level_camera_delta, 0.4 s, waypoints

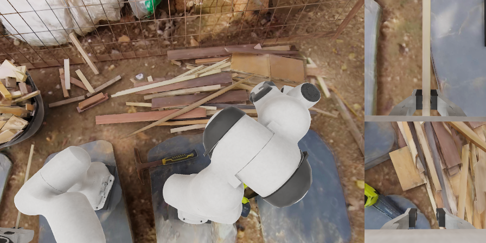R 418 918 244, 1 100 0, 29 0 96, 31. L -710 979 -249, -3 100 6, 100 3 -8, 11. Camera 1098, 0 97 23, 100 0 0

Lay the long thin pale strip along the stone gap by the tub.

R500500500500500500501 L502558456494477497489
